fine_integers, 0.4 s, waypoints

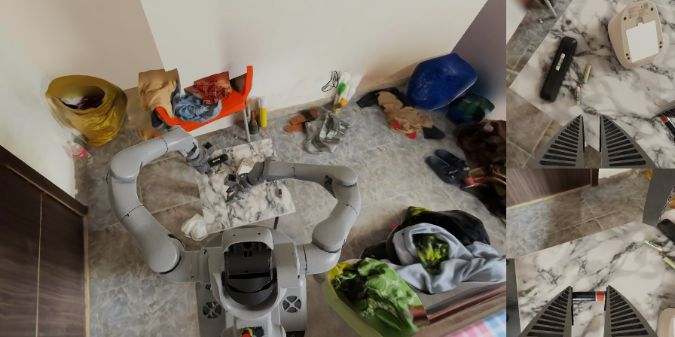R 422 89 73, 7 50 -86, 99 -15 0, 47. L 536 186 117, 12 -12 -99, -70 -71 0, 24. Camera -164 -7 1408, 48 -3 -87, -6 -100 -1
42182,8936,7335,-20739,-17910,-5623,4714,53580,18566,11747,28379,-11689,2364,2397

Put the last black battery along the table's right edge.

54169,-570,12532,-24694,-13453,-6698,410,53589,18560,11747,28380,-11673,2373,2614
